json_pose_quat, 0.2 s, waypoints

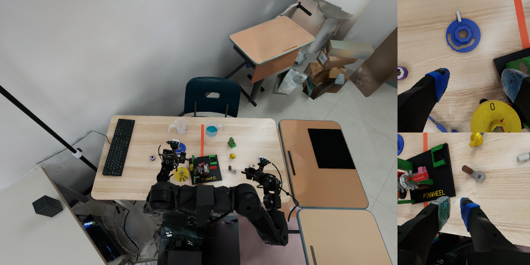R 215 -237 210, 57 33 -75, 0 -91 -41, 10. L 324 153 162, 63 -9 -77, -15 -99 -1, 57. Camera -172 31 1268, 50 0 -87, 3 -100 2
{"right": {"position": [0.215, -0.237, 0.210], "rotation": [0.198, -0.934, 0.064, -0.290], "gripper": 0.010}, "left": {"position": [0.324, 0.153, 0.162], "rotation": [0.022, 0.938, -0.071, 0.339], "gripper": 0.057}}

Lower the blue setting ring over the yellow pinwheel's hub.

{"left": {"position": [0.353, 0.155, 0.158], "rotation": [0.012, 0.939, -0.043, 0.342], "gripper": 0.058}}
